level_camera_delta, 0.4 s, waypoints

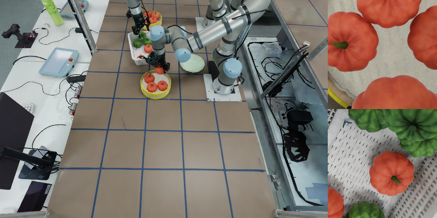R -124 842 1117, 24 97 -2, 71 -16 69, 89. L 4 883 802, 6 100 5, -81 3 58, 71. Camera 1017, 3 87 49, 100 -3 0

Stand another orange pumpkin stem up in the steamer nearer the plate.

R513584507500500500501 L499514503500499500474
